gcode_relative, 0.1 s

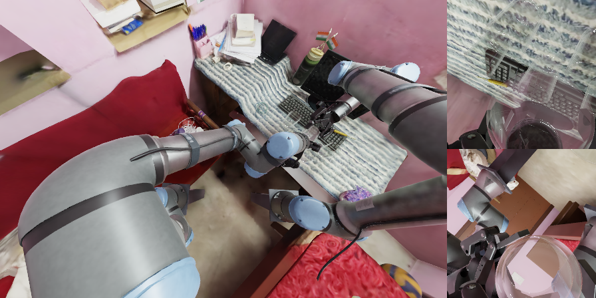R 331 -356 216, -62 72 -32, -42 -65 -63, 73. L 295 -334 212, 33 -65 -68, 53 72 -44, 73. Camera 69 13 754, 30 4 -95, 6 -100 -2

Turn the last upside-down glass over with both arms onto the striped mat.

T1 G91 G1 X4.1 Y-4.9 Z2.1 A0.0 B0.0 C0.2 S87.5
T2 G91 G1 X-0.2 Y-0.2 Z-0.4 A0.0 B0.1 C-0.1 S32.5
